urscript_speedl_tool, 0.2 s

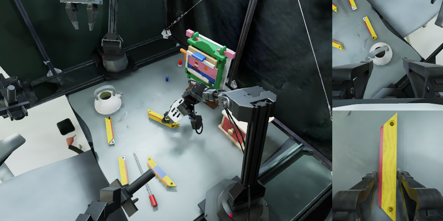R -10 755 600, -53 84 10, 48 21 85, 26. L -317 424 788, -8 86 -50, -98 1 18, 48. Camera 794, -1 76 65, 100 1 0

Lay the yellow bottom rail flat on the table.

speedl(in_tool([0.004, 0.021, -0.001, -0.11, -0.01, -0.12]), a=5) # right
rq_move(255) # right
speedl(in_tool([0.000, 0.000, 0.002, 0.00, 0.00, 0.00]), a=5) # left
rq_move(59) # left
